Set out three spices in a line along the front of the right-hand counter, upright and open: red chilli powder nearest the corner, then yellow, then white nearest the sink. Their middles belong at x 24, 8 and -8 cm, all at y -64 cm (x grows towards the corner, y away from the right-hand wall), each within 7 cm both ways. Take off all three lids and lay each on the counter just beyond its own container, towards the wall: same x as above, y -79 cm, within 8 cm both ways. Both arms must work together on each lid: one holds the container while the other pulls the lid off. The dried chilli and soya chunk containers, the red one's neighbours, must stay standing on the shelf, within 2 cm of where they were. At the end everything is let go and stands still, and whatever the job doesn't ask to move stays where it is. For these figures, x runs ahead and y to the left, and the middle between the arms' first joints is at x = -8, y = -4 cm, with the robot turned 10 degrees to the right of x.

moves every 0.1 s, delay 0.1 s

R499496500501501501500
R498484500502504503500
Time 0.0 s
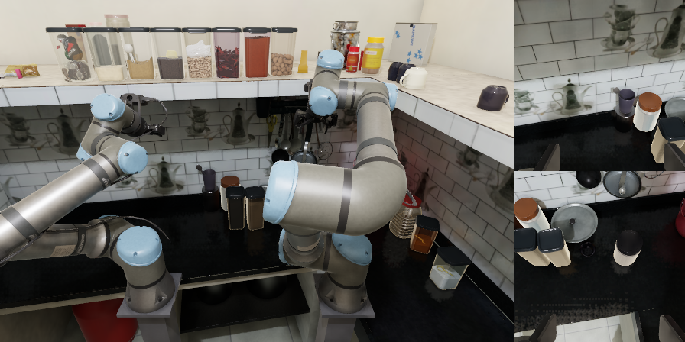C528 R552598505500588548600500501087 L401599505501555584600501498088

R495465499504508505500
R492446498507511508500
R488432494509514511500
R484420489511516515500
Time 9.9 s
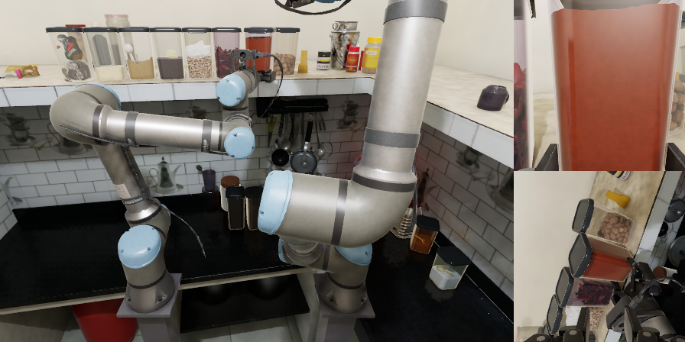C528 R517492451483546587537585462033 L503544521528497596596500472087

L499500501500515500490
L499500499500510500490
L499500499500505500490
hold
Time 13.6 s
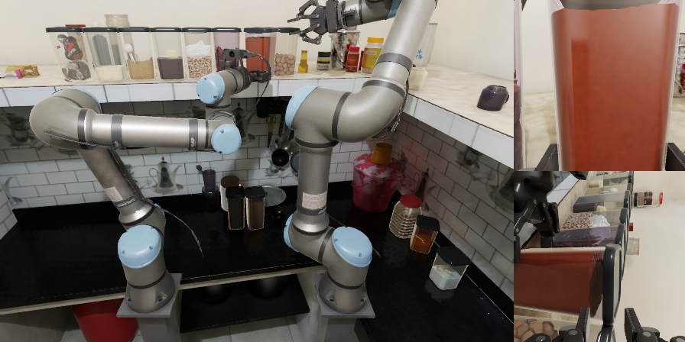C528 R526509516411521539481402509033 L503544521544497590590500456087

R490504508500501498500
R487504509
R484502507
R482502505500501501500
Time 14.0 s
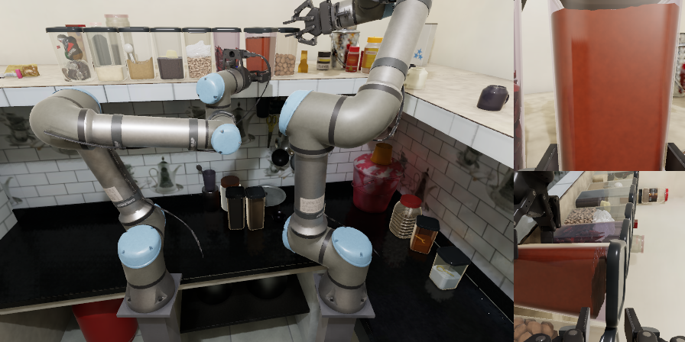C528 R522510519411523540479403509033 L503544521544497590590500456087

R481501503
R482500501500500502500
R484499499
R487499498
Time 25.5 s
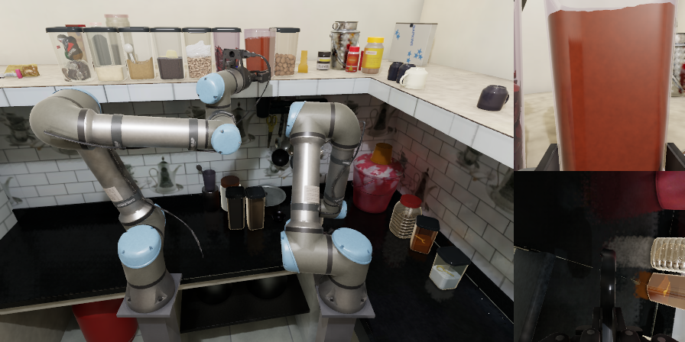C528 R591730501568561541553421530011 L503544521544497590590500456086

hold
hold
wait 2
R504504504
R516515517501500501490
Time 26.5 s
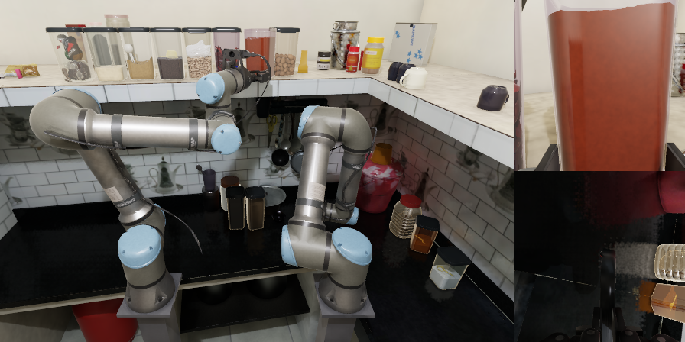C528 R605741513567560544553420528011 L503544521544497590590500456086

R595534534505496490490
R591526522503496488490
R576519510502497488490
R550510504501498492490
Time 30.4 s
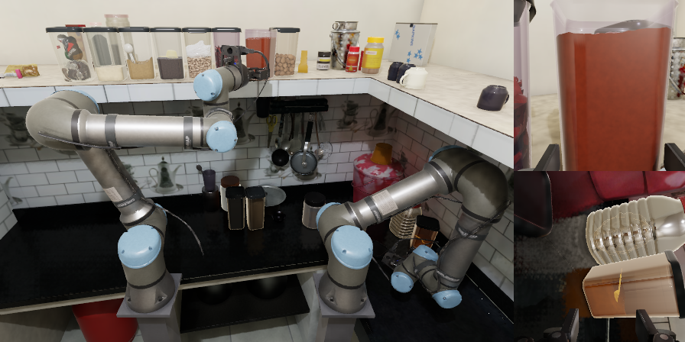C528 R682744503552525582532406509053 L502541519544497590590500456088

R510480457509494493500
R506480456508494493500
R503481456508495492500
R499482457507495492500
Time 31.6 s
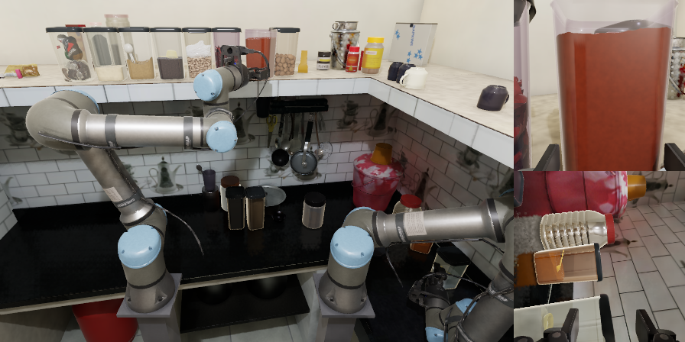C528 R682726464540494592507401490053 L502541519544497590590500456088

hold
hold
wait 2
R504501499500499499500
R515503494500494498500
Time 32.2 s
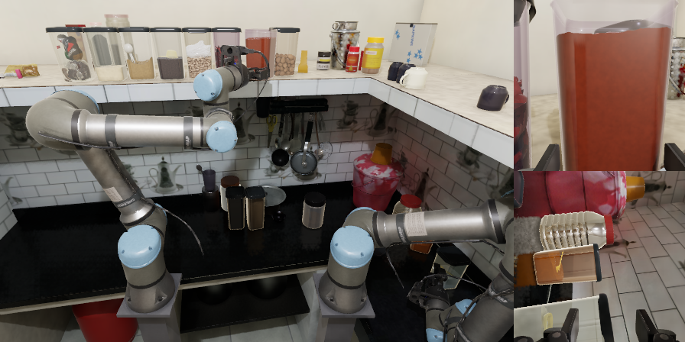C528 R682726463539494592507401490053 L502541519544497590590500456088

R529504489500487496500
R540505485499481496500
R548503482496477495500
R552500480493475496500
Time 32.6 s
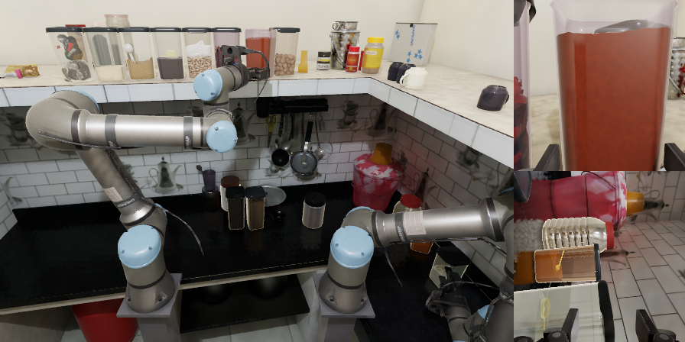C528 R693727459523493597504400492053 L502541519544497590590500456088

R552497481491476497500
R548494483490479498500
R538494488490484498500
R524495492493489499500
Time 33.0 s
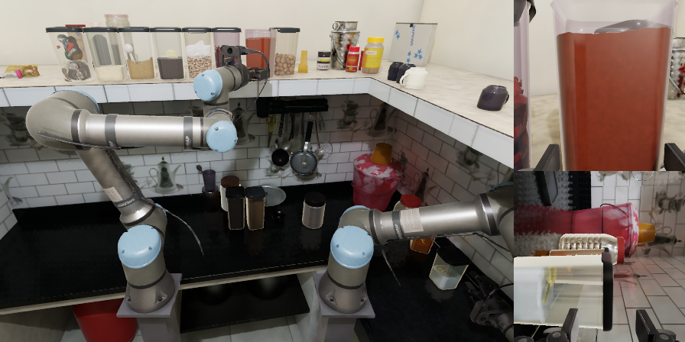C528 R712725452494504600500400504053 L502541519544497590590500456088

R510499498497495500500
R503500500
R499502502
hold
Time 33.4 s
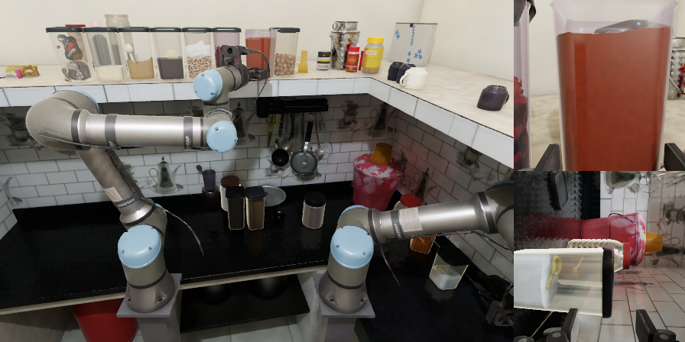C528 R716725450487509599499400508053 L502541519544497590590500456088

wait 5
R499501520
R494502557
R490502572500499500500
R493499546
R498498513
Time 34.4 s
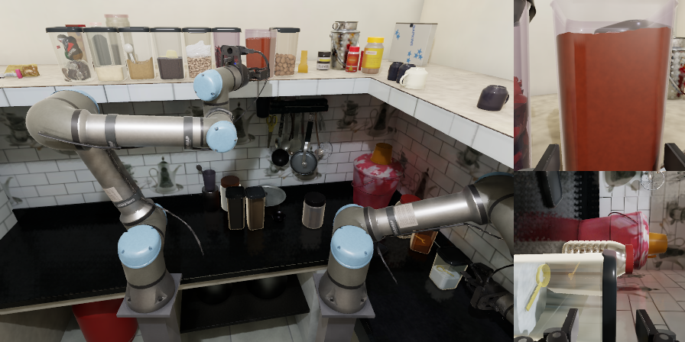C528 R714726468487508599500400508053 L502541519544497590590500456088

R501498499
R501498499
hold
hold
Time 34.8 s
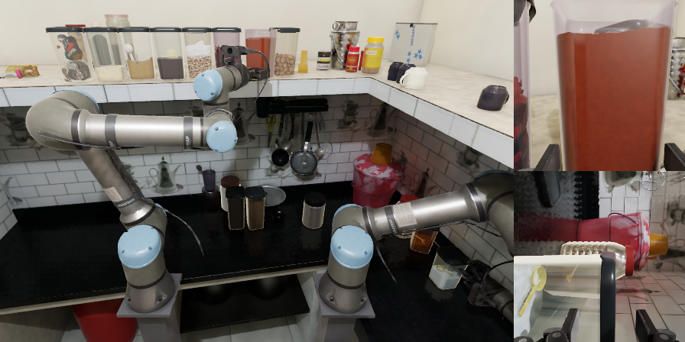C528 R713725470486508599499400508053 L502541519544497590590500456088

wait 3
R500500500500500499460
R500500500500500499460
R500500500500500499460
R499501500500500500464
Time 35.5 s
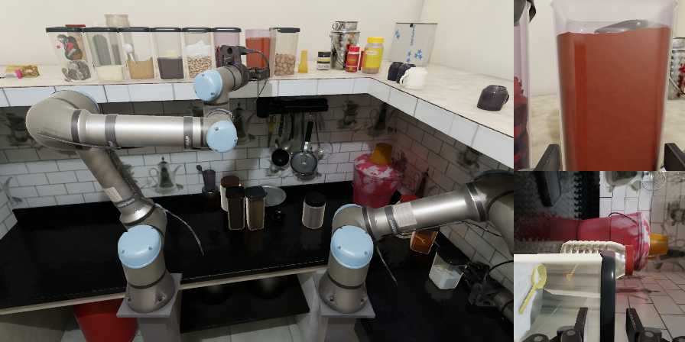C528 R714725470487509599498400508028 L502541519544497590590500456088

R499501500500500500481
R499500500500500500488
R500494499501500500489
R500488498501500500489
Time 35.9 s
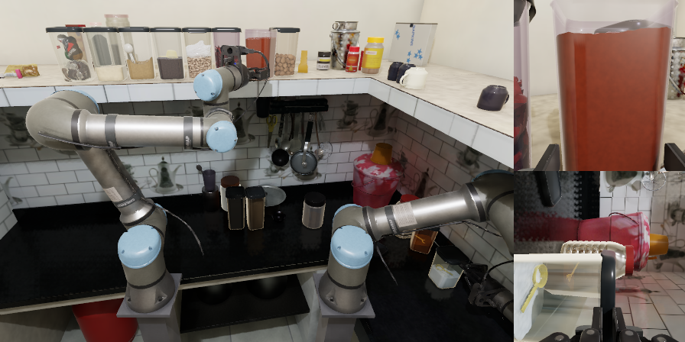C528 R713725470487508599499400508012 L502541519544497590590500456088

R501484497501500500489
R501485497
R500491498
R500496499
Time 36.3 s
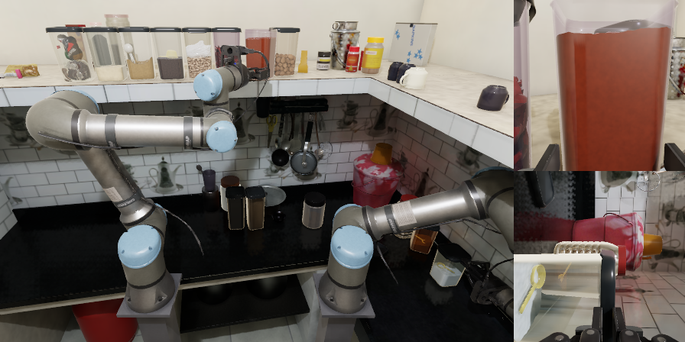C528 R713721469486507599499400507012 L502541519544497590590500456088

hold
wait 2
R491499496500497500490
R467499485500491500490
R438498471499484499490
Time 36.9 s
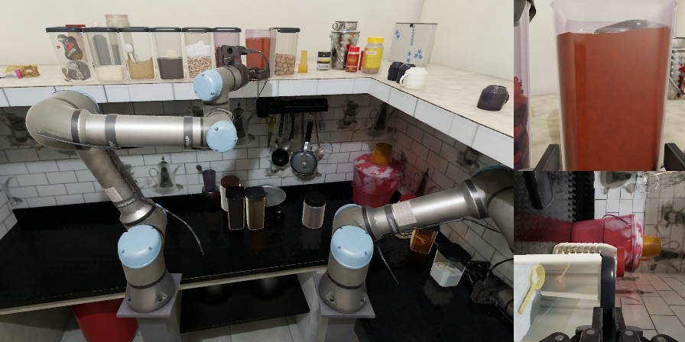C528 R711720468484507598499400507012 L502541519544497590590500456088

R421496462499480499490
R424494463500481499490
R446495473500486500490
R474497487500494500490
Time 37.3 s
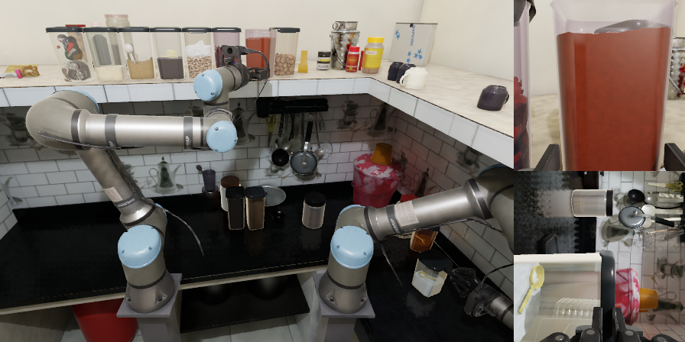C528 R685718455462508592496400507012 L502541519544497590590500456088

R494499497
hold
hold
hold
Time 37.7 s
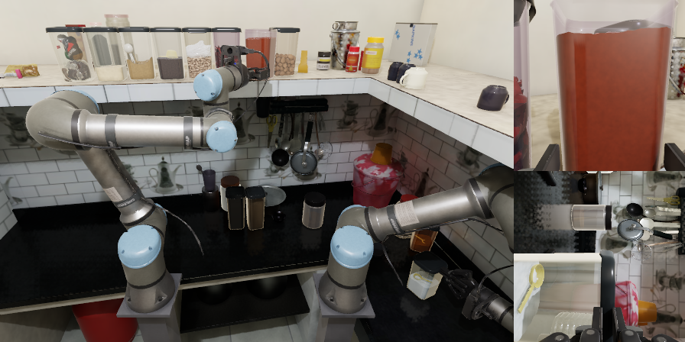C528 R681718453459508591496400507012 L502541519544497590590500456088

hold
R491501496500498500490
R470504487500493501490
R444506474500486501490
R426506465501481501490
R421504462502480501490
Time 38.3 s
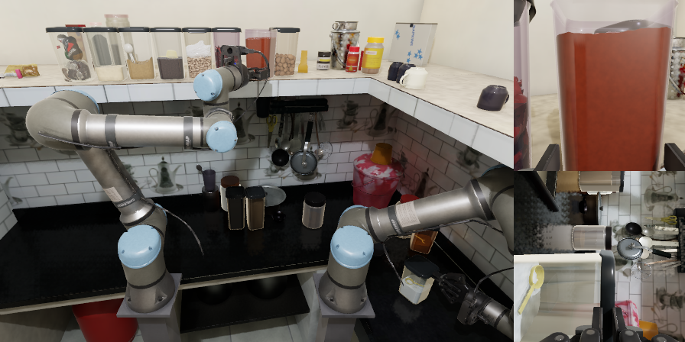C528 R668719447449508586496400507012 L502541519544497590590500456088

R431502466502483501490
R453500476501488501490
R479500488500495500490
R495500497
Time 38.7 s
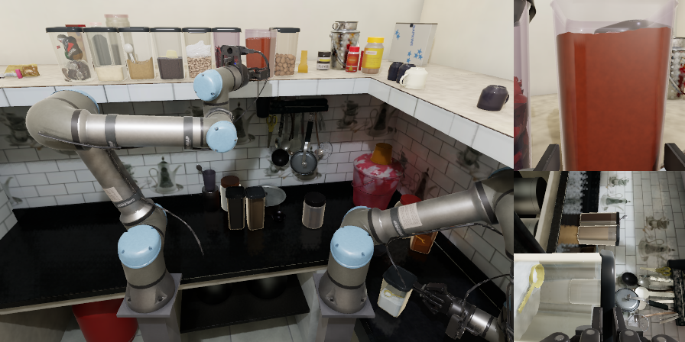C528 R645720436433506574496400504012 L502541519544497590590500456088

hold
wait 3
R500505499
R500515498502501500490
R500520497
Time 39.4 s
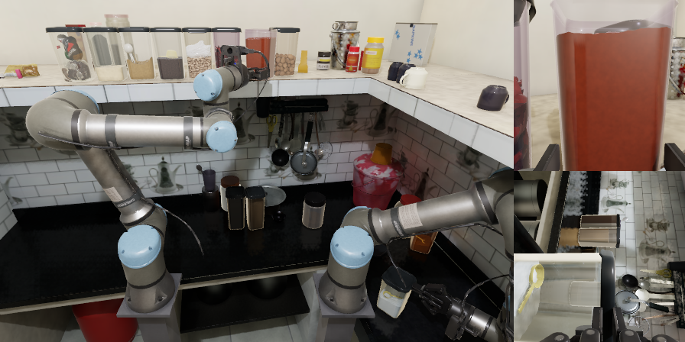C528 R645721436433506574496400504012 L502541519544497590590500456088

R500514498
R500505500
hold
hold
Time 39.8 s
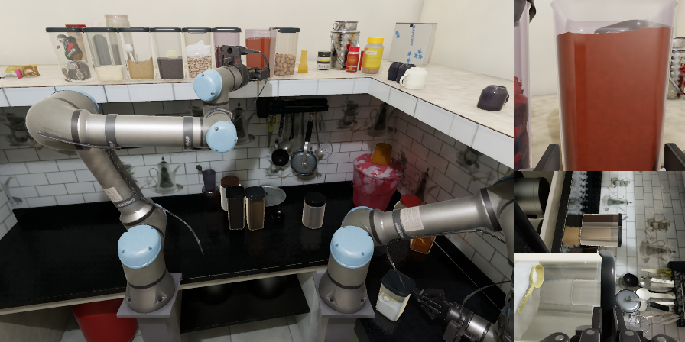C528 R645725435434505575496400503012 L502541519544497590590500456088

hold
L500498500
L501493498499500500500
L502485495498501501500
L502476491496501501500
L500470489496501501500
L497465486496501501500
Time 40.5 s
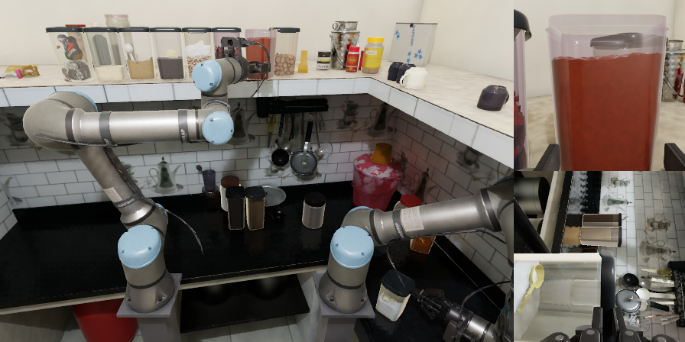C528 R645725435434505575496400503012 L502536517545501590590500455088

L494462485496501502500
L490460485496501502500
L486460485496501502500
L482463486496501502500
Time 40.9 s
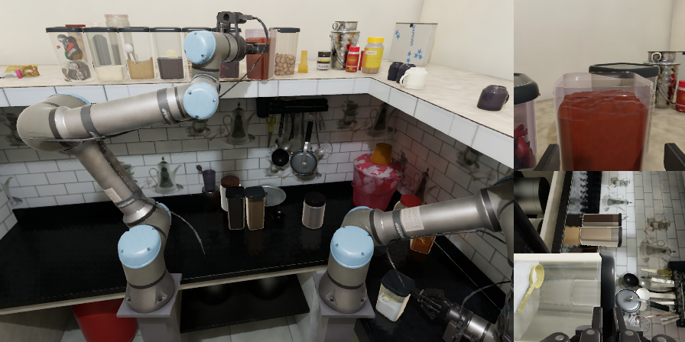C528 R645725435434505575496400503012 L500522511546506589589500454088

L480466487496501502500
L480470489497500501500
L481475491498500501500
L485481494
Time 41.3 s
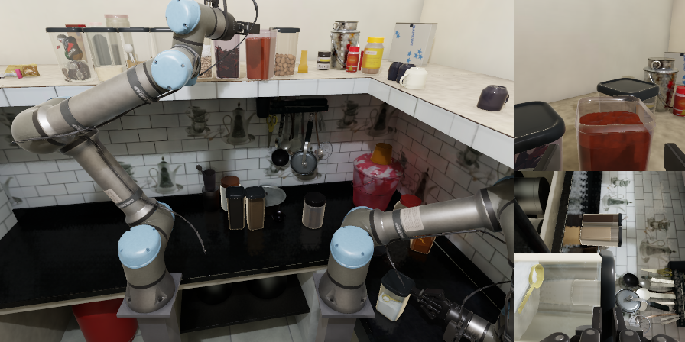C528 R645725435434505575496400503012 L493510507546511588589500454088

L490488497
L496495499
L498499500
hold
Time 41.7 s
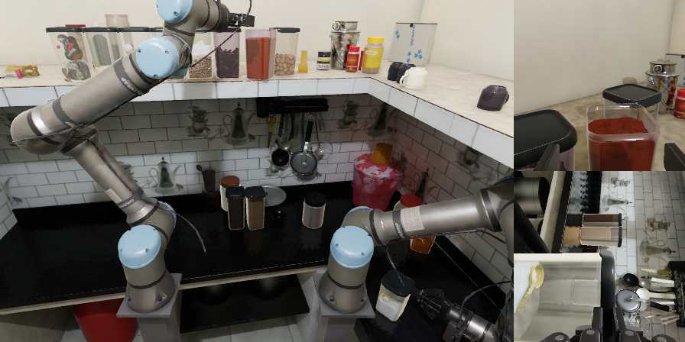C528 R645725435434505575496400503012 L490506506546512588589500454088

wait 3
L503499500499500501500
L512497503497501503500
L524494506494501505500
L535494511491500507500
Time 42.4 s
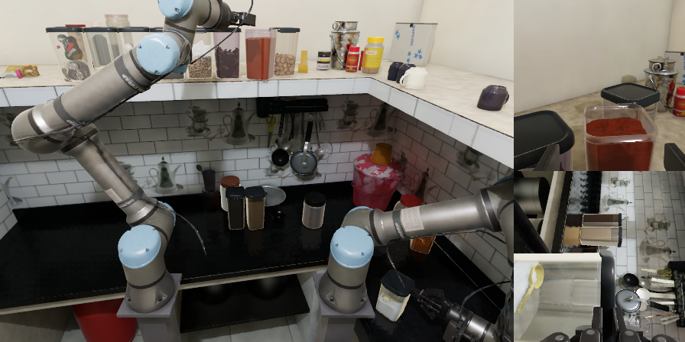C528 R645725435434505575496400503012 L492505506546515587588501453088

L540498515488499508500
L541504520486499508500
L539512524483498508500
L534518525482496508500
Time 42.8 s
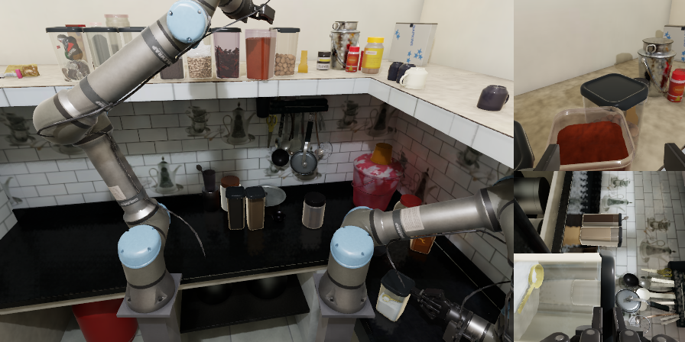C528 R645725435434505575496400503012 L506505512543533584588502453088

L527523525482495508500
L519524522484495506500
L513521517487496505500
L507514511492497503500
